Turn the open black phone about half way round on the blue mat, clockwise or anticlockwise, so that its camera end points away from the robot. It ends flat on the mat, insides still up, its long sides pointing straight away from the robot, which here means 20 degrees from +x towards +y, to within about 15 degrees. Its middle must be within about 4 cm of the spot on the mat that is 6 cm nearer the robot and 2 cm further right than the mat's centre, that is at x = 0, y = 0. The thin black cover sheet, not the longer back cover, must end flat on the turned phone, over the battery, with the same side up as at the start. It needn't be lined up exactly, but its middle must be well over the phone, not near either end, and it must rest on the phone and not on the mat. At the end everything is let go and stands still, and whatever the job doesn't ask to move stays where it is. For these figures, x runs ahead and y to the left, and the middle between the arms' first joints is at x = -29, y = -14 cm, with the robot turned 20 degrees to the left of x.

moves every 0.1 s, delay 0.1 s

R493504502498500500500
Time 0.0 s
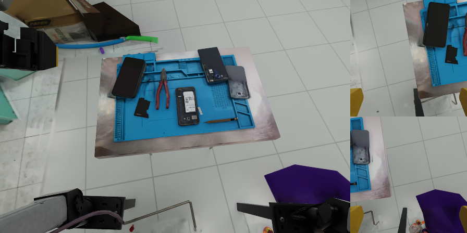C567 R607566305502588547600499498094 L432568310503589545600499495094

R486507503497500501500
R475513506495501501500
R468519508494503502500
R465521509494505502500
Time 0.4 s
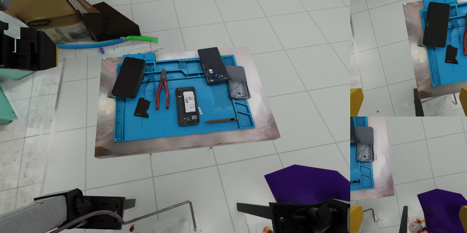C567 R599569306500590544600499502094 L432568310503589545600499495094

R466521511495507502500
R467519512496507501500
R467520512496508501500
R467520511496507501500
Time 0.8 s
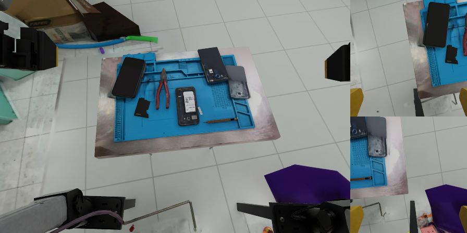C567 R586576308499593538600501502094 L432568310503589545600499495094

R466520511497507501500
R465520512497507501500
R465520512496507501500
R465521512496507501500
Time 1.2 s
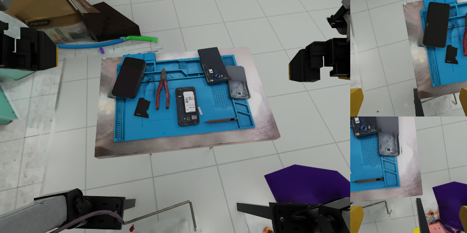C567 R574583311499595532600501500094 L432568310503589545600499495094

R464520513497507501500
R463517513498506502500
R463516513498506502500
R462514515499506502500
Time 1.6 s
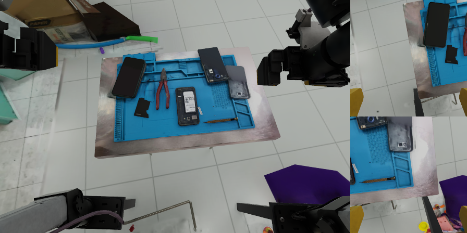C567 R562592313500597524600501498094 L432568310503589545600499495094

R461512516500505502500
R460512516500505503500
R460513516500505503500
R460514516499505503500
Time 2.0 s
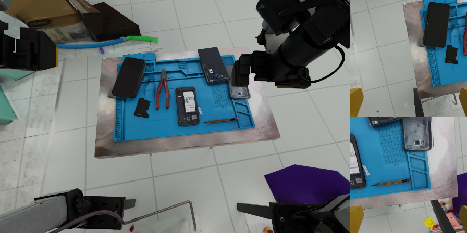C567 R550599316500598520600501496094 L432568310503589545600499495094

R459516515499505503500
R458517515499504503500
R457517513498504504500
R457518513498504504500
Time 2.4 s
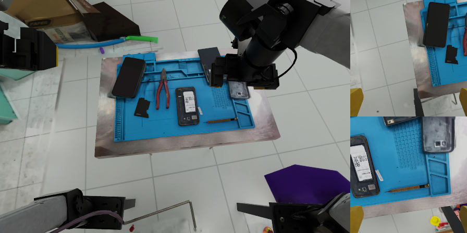C567 R539606319501599516600500494094 L432568310503589545600499495094

R457519513497504504500
R458521511497503504500
R459523510496503504500
R462523507496503503500
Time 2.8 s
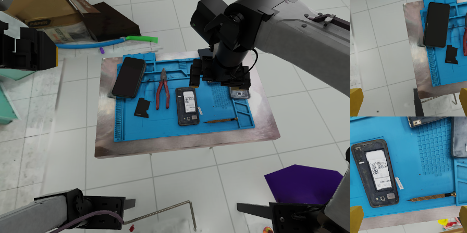C567 R527614323499599512600502493094 L432568310503589545600499495094

R466522506496503503500
R473518504497503503500
R478515504497503503500
R482513503498502502500
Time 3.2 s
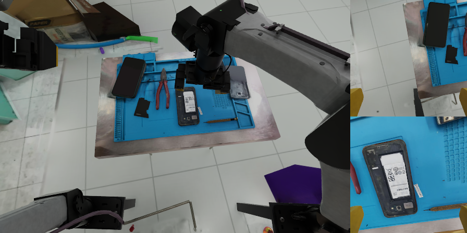C567 R519621325498600508600503491094 L432568310503589545600499495094

R483512503498502502500
R485511501498501502500
R487508501
R489508501498501502500
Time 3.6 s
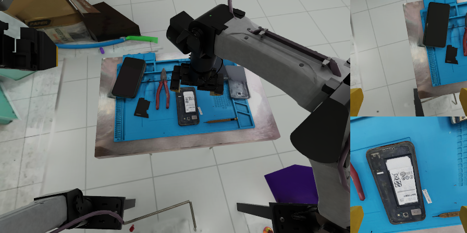C567 R516625326498600506599503490094 L432568310503589545600499495094

R489508501
R490509500498502502500
R491510500498502502500
R490509501
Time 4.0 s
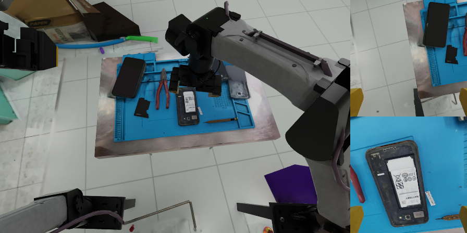C567 R516627326498600504599503489094 L432568310503589545600499495094

R491506501
R491504502
R491502502
R492502503
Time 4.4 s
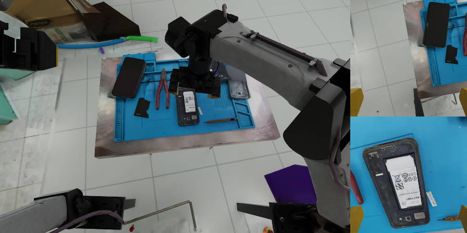C567 R515628325498600503599503489094 L432568310503589545600499495094

R492502503
R493502502
R495501501
R497500500
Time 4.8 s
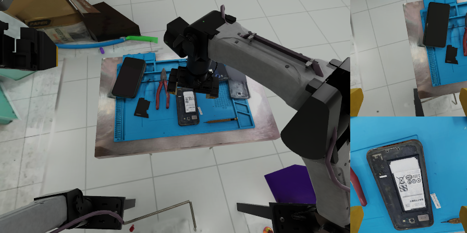C567 R514629326497600503599504488094 L432568310503589545600499495094

hold
hold
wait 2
R497509501498501499500
R494517502497502498500
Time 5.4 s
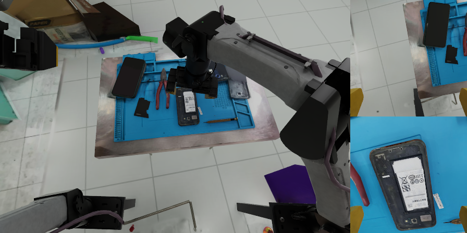C567 R513629326496600504599505488094 L432568310503589545600499495094

R495518501497502497500
R499519497496502496500
R501514497497503497500
R501512498497503498500
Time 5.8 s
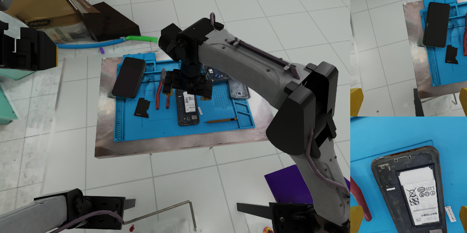C567 R510635327497600502599503486094 L432568310503589545600499495094

R502511498497503498500
R503510497497502497500
R503509497498501497500
R503509498
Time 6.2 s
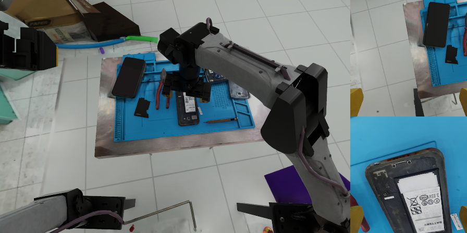C567 R510638328498600500599502483094 L432568310503589545600499495094

R503507497
R504508496497500497500
R504510496497500497500
R504509496497500498500
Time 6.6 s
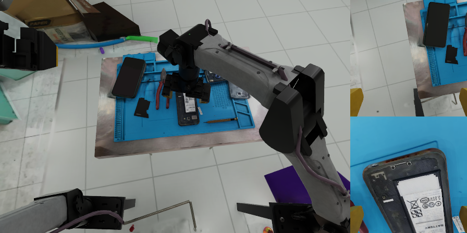C567 R510640328499600500599501483094 L432568310503589545600499495094

R504505497
R504503497
R504503497
R504503497
R504503497
R504503497
R503503498
R503503498
R503503498
R503503498
R503503498
R503503498
